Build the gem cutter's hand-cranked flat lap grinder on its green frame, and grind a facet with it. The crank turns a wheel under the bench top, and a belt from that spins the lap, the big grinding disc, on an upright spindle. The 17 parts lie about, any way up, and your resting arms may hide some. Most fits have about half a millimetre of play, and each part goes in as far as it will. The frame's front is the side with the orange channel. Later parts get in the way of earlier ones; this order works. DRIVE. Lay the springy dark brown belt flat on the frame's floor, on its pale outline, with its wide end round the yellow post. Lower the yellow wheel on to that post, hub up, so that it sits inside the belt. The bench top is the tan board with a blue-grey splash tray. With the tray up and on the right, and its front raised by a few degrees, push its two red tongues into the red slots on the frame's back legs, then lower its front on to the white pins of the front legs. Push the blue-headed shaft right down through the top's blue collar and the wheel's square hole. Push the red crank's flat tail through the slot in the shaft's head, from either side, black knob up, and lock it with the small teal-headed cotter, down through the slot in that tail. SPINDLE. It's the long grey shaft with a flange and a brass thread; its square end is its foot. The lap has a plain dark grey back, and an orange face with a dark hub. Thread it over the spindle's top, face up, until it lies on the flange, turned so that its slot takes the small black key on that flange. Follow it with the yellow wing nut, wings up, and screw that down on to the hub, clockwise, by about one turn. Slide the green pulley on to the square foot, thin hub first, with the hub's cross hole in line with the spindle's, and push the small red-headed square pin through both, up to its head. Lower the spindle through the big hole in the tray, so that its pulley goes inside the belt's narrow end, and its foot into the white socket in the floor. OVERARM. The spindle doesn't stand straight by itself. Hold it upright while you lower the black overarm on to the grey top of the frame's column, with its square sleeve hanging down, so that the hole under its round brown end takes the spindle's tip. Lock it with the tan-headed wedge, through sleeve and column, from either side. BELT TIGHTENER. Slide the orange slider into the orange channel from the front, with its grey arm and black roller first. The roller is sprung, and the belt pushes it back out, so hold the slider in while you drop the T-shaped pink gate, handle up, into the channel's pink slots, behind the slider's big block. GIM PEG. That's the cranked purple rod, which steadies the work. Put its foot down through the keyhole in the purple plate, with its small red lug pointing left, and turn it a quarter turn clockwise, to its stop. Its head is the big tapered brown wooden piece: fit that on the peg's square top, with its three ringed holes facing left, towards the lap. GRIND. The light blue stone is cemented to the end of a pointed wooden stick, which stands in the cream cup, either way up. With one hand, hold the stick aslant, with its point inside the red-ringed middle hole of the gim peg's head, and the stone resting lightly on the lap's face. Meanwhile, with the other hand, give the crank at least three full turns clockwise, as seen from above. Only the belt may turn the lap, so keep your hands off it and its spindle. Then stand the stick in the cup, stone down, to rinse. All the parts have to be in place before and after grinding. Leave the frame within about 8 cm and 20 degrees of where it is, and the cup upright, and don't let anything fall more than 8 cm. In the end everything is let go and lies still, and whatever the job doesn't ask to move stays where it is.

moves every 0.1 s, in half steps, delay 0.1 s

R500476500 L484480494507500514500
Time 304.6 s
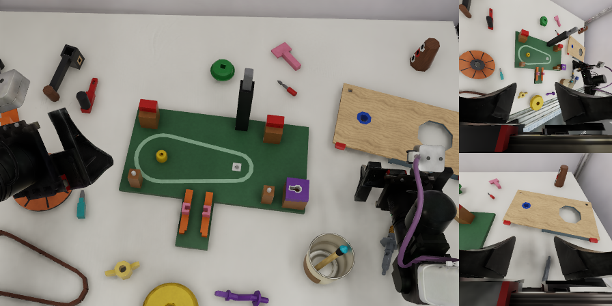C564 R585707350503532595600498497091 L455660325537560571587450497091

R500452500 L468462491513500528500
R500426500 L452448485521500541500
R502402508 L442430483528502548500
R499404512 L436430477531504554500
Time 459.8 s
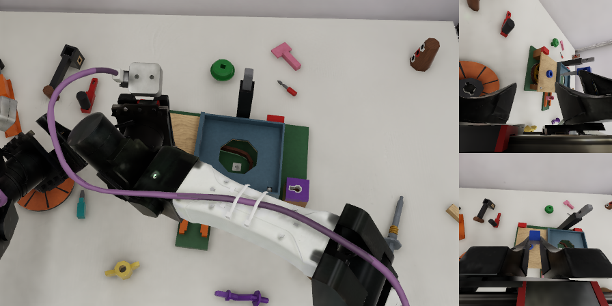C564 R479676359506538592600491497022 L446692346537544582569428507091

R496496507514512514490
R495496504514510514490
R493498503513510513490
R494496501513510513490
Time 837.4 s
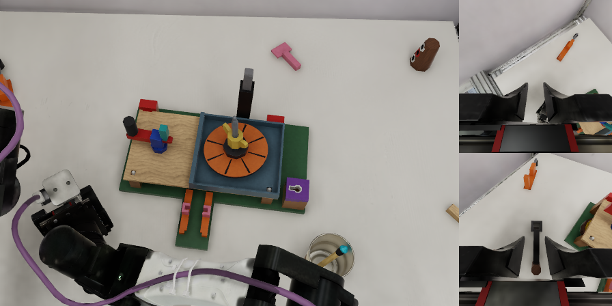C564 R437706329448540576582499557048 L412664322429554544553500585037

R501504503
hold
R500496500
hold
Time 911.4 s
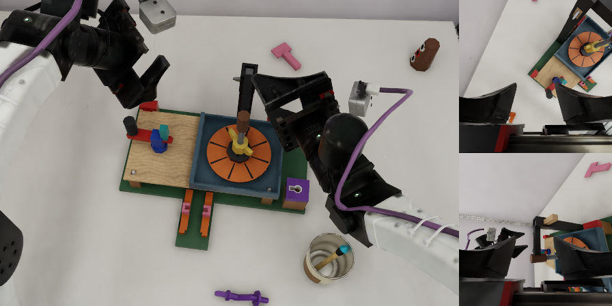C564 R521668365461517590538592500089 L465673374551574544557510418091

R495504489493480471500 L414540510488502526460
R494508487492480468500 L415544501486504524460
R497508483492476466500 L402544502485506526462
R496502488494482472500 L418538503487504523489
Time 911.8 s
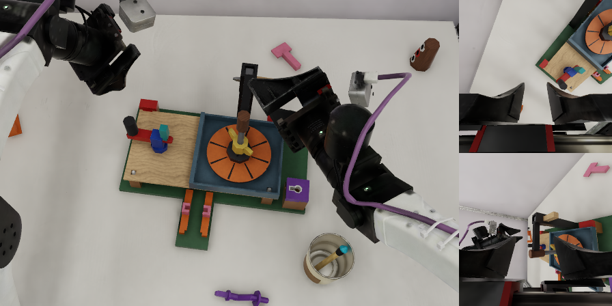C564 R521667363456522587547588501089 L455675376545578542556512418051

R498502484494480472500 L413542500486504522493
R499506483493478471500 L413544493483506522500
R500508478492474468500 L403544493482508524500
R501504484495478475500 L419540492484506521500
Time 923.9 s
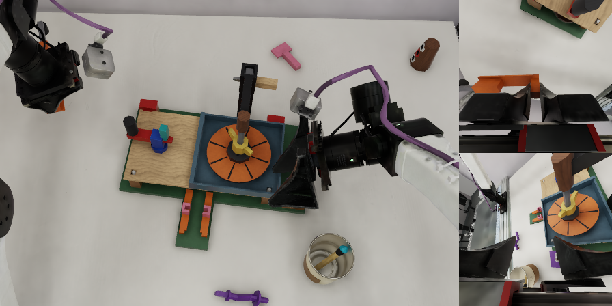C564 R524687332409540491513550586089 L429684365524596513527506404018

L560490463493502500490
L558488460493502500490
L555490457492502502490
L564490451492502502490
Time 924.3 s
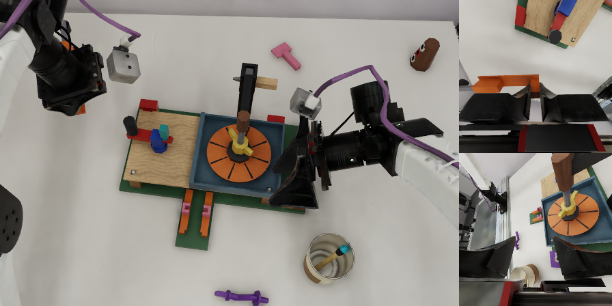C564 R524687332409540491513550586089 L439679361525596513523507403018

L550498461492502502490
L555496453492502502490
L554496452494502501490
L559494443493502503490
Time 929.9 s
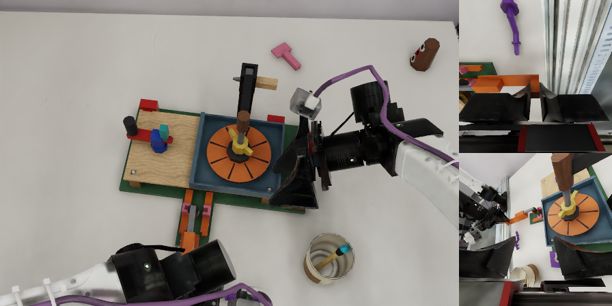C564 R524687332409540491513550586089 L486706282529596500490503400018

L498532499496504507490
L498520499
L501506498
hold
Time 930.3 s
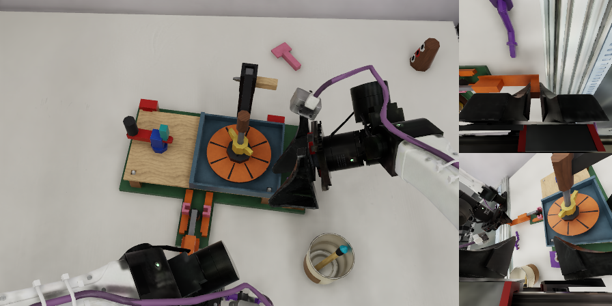C564 R524687332409540491513550586089 L486710282526597497489500401018

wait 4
L499504502
L499510504
L499510504
L501514506
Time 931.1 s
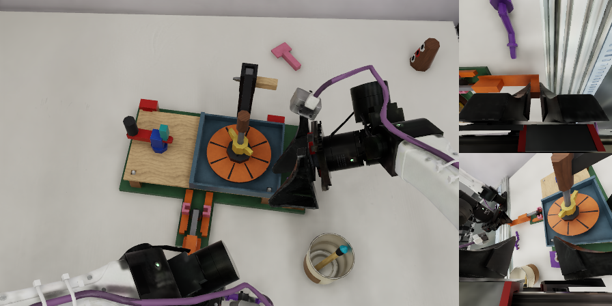C564 R524687332409540491513550586089 L486710282526596497488500401018

L501516506
L501516506
L499512504
L501506503
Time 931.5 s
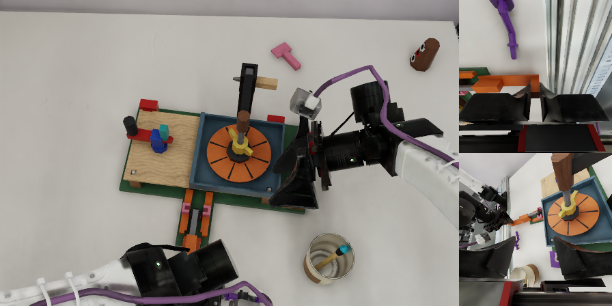C564 R524687332409540491513550586089 L486712283526596497489500401018

L502504501
L502506501
L502504501
L500504500
hold
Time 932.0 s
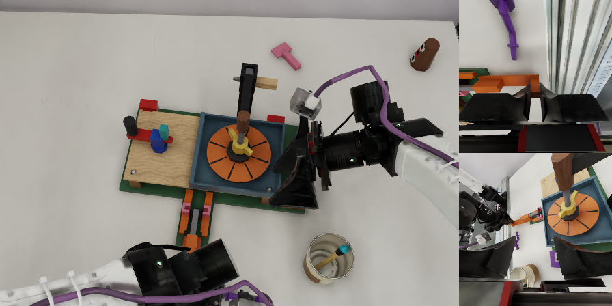C564 R524687332409540491513550586089 L486712283526596497489500401018

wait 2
L499502504
L500502507503500499490
L499504512
L501504513
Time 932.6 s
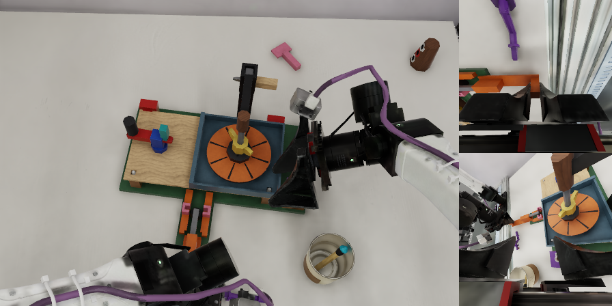C564 R524687332409540491513550586089 L486713283526596497489500401018

L499504512
L500502507
hold
hold
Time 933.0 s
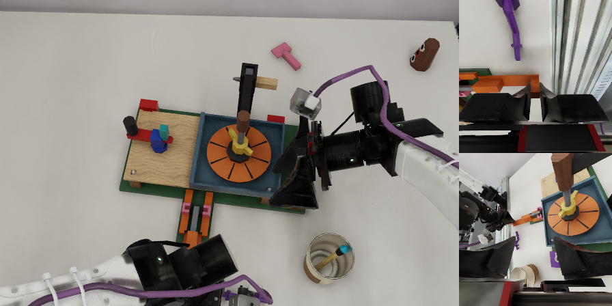C564 R524687332409540491513550586089 L487713285527596498489501401018

hold
L501498506
L501498510
L502498516
L504496519
L504496519
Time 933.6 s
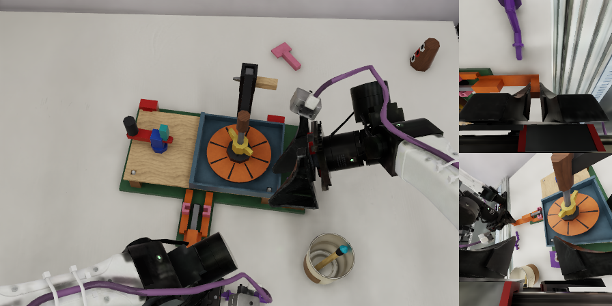C564 R524687332409540491513550586089 L486713286527596498488502401018

L506496521
L506496521
L504496519
L504496519
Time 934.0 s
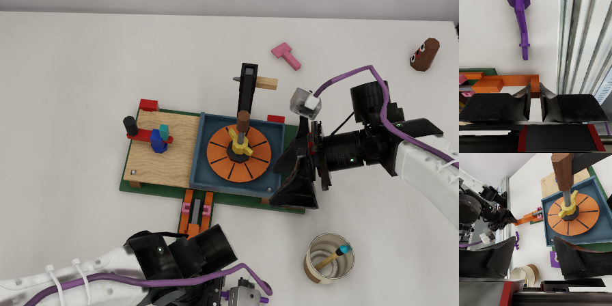C564 R524687332409540491513550586089 L487713288527596499488502401018

L504496519
L503496521
L503496521
L503496521
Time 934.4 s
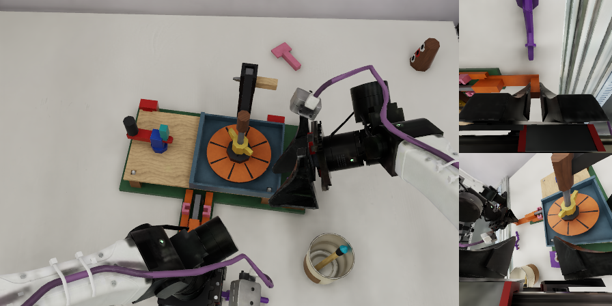C564 R524687332409540491513550586089 L487713291527596498489502401018

L503496521
L503496524
L503496524
L503496524
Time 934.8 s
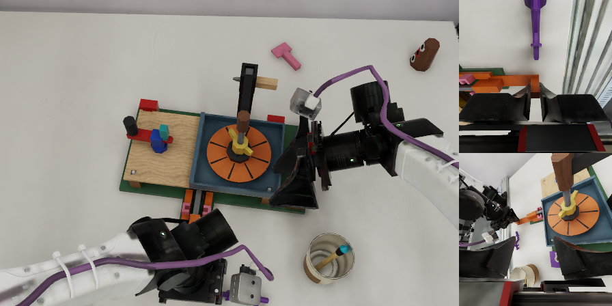C564 R524687332409540491513550586089 L488713293527596498489501401018

L504496522
L502496523
L503496521
L503496521
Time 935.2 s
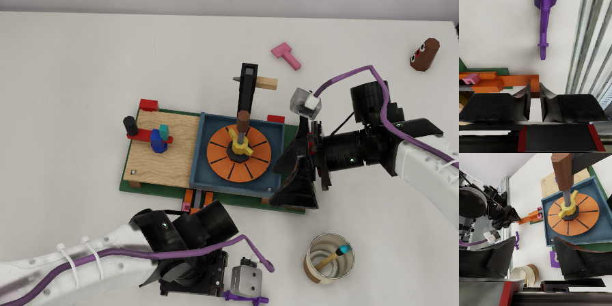C564 R524687332409540491513550586089 L488713296527596498489501401018

L503496524
L503496524
L503496524
L502496523
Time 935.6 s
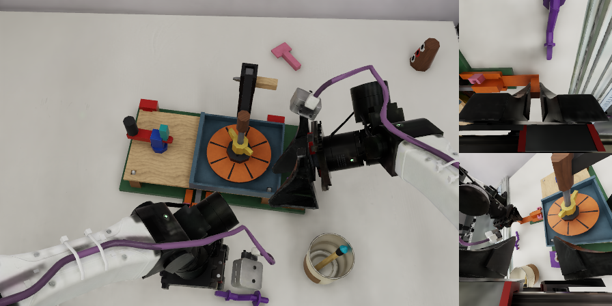C564 R524687332409540491513550586089 L488713299527596498489501401018

L503496521
L503496521
L503496524
L502496523
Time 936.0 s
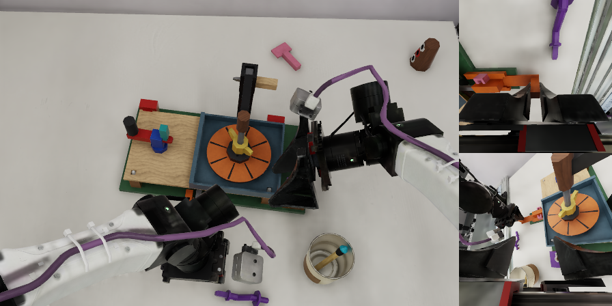C564 R524687332409540491513550586089 L488713301527596498489501401018

L503496524
L503496524
L503496521
L503498517
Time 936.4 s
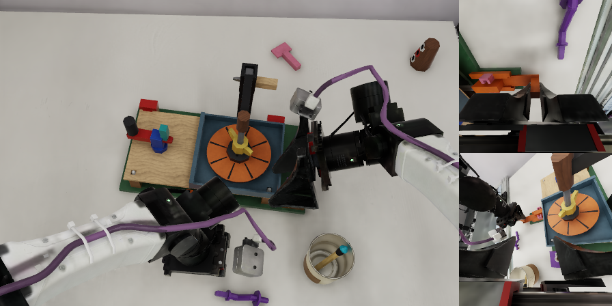C564 R524687332409540491513550586089 L489713304527596498489501401018

L502498511
L502498508
L502496508
L502496508
L502496508
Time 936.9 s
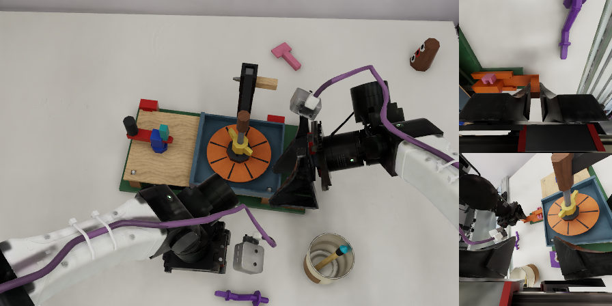C564 R524687332409540491513550586089 L489713305527596498488501401018

L501498506
hold
hold
hold
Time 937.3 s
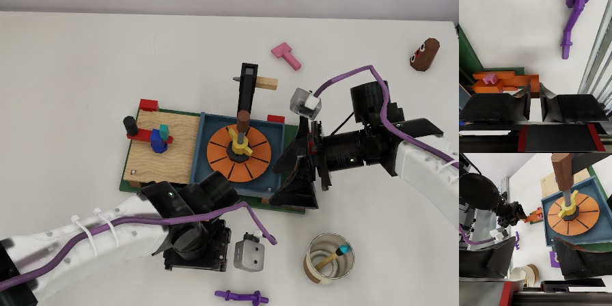C564 R524687332409540491513550586089 L489713305527596497488501401018

hold
L500498500500500500524
L500498500500500500524
L500498500500500500522
hold
L500496500
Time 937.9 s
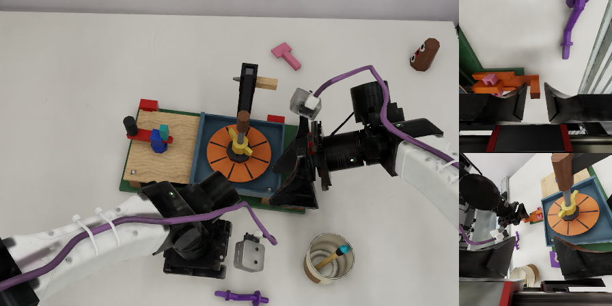C564 R524687332409540491513550586089 L489713305526596497488500401041

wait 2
L498494499
L498492499
L497492501
L497494498
L497494498
L497496498
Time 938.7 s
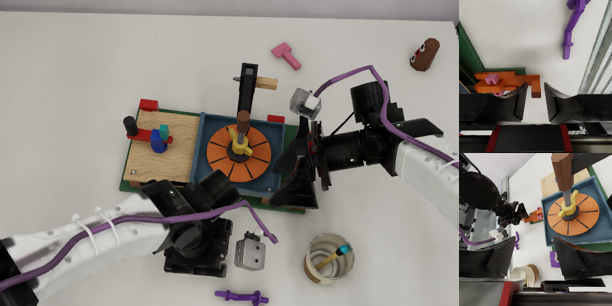C564 R524687332409540491513550586089 L489713306527596497488501401041

L497496498
L497496498
L498496499
L500496500
L500496500
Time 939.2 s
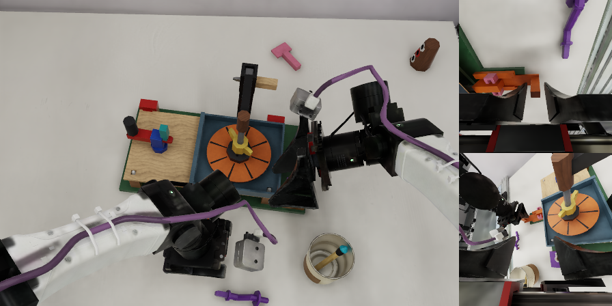C564 R524687332409540491513550586089 L489713305526597497488500401041

L500496500
L500496500
L500496500
hold
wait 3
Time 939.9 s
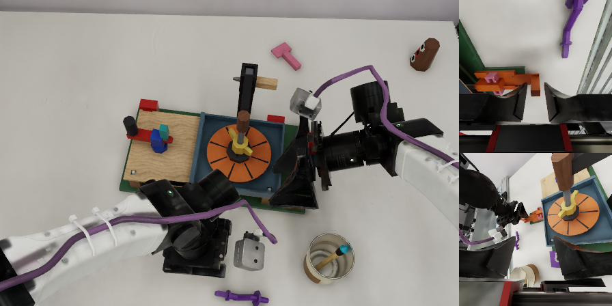C564 R524687332409540491514550586089 L489712305526596497488501401041

hold
R507488529508508496500 L496486499
R513478557514514493500 L490468501
R517474569518518491500 L490462501
R523478592526522491500 L493442503
R527490604528526490500 L496432499
R528502610528528490500 L495428497
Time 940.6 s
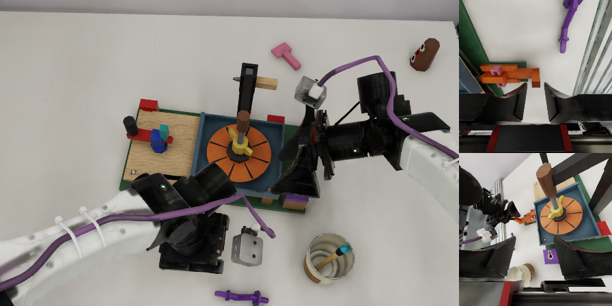C564 R526686338410544499521544587089 L488706306527596498490501401041

R530508617528530490500 L493450496
R533504623531530489500 L491474492
R535500624533530491500 L489496491497502505500
R537496628536532490500 L493504493
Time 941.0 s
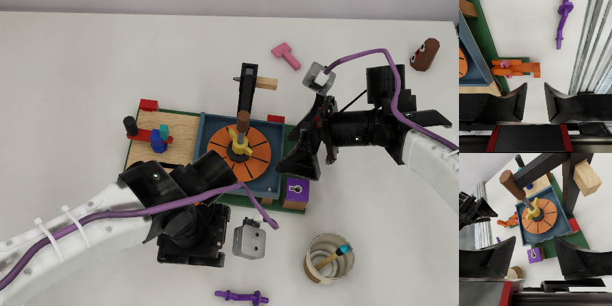C564 R531690350413548513533536587089 L488698306528596499490502401041

R538498626536532493500 L497502498
R540496628536532493500
R542496629536534493500
R543496630535534494500
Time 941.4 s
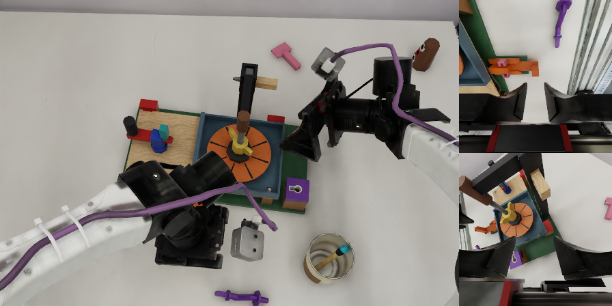C564 R536694365419549531547525585089 L487698305527596498489501401041

R543492630537534496500
R545494631538534497476
R546494629538534497476
R546494629538534497481
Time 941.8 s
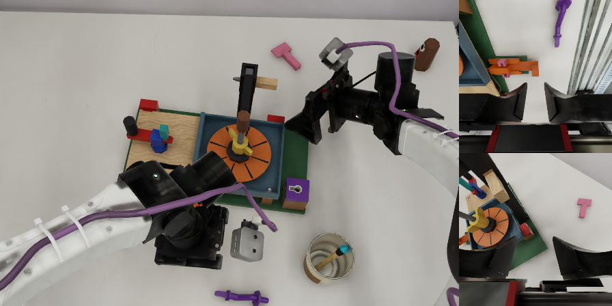C564 R541699377424548544557517580077 L487698306527596498489501401041

R543494630537532498500
R542496629537532498500
R538498626536532500500
R529502623536528500500
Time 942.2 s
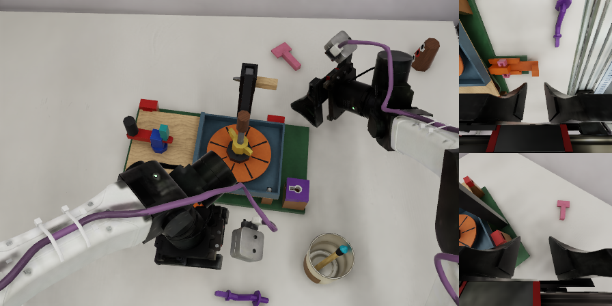C564 R546705391431545557567509574067 L487698306527596498489501401041

R518504620533526501500
R513500614532524502500
R508486592528520502500
R502478580525516502500
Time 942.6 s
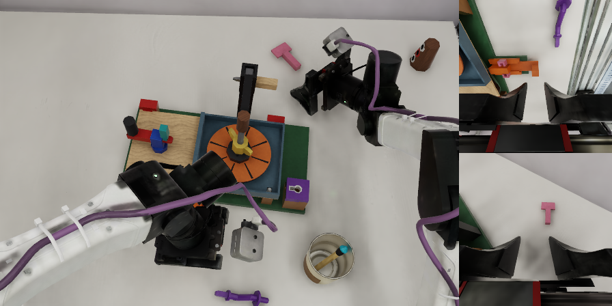C564 R548714403437541566574504567067 L487698306527596498489501401041

R496470572523512501500
R488468572523510501500
R485476562521508502500
R483480551516506501500
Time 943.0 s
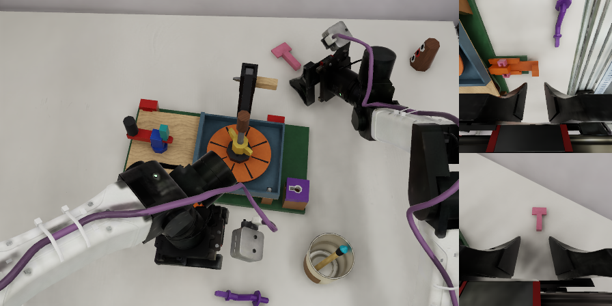C564 R548715411440537571577501564067 L487698306527596498489501401041

R486478546516506501500
R490476544516506501500
R491474542516506501500
R491476542514506500500
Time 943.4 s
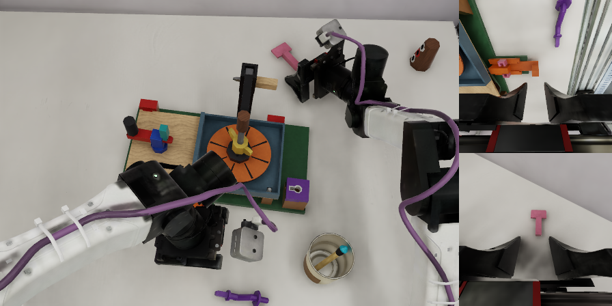C564 R547717414440537571577501564067 L487698306527596498489501401041

R489476541513506502500
R491476535513506502500
R493476529512506501500
R496476524512506501500
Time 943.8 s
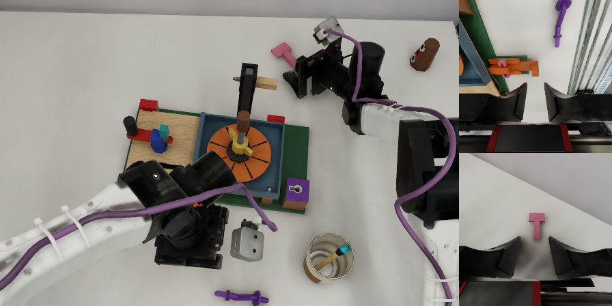C564 R546717416441536572577500564067 L487698306527596498489501401041

R496476524512506501500
R496476524512504501500
R496476524512504501500
R496476521511504502500
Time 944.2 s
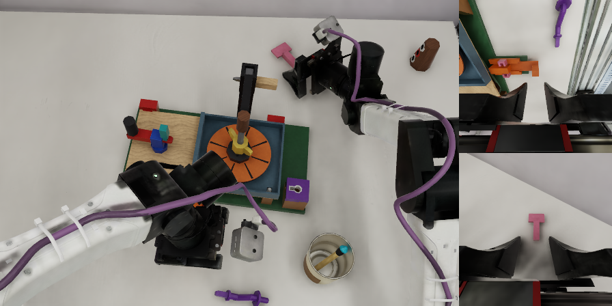C564 R546717418441535573578499563067 L487698306527596498489501401041

R497478515509504501500
R499484509506502502500
R501492506
R502494504
